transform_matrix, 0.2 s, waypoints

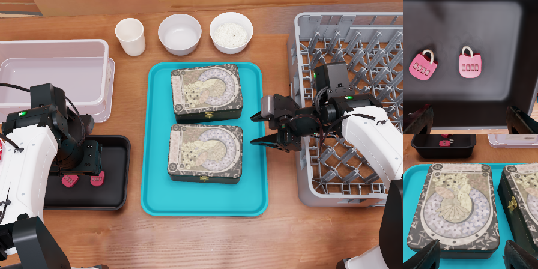R 324 -79 146, 7 85 -53, 100 -8 1, 50. L 264 300 109, 0 -2 -100, -4 -100 2, 60. Camera 27 34 911, 36 1 -93, -3 -100 -2
right matrix: 0.035 0.997 0.074 0.324 0.526 -0.081 0.846 -0.079 0.850 0.010 -0.527 0.146; gripper: 0.050
left matrix: 0.999 -0.041 -0.002 0.264 -0.041 -0.999 -0.024 0.300 -0.001 0.024 -1.000 0.109; gripper: 0.060

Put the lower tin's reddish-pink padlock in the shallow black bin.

right matrix: 0.033 0.997 0.074 0.323 0.526 -0.081 0.846 -0.079 0.850 0.011 -0.527 0.146
left matrix: 0.999 -0.042 0.031 0.269 -0.042 -0.999 -0.016 0.300 0.032 0.015 -0.999 0.122
